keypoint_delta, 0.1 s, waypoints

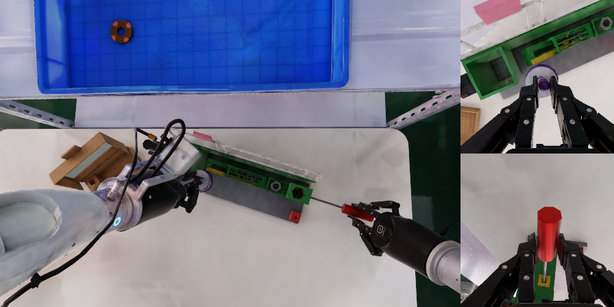R 209 777 -59, -34 90 28, -30 18 -94, 22. L -144 648 18, 25 95 20, 76 -6 -65, 12. Camera 870, -11 99 11, 99 11 0

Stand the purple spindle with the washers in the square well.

R500500500494504480507496521 L485491517483499526497497506
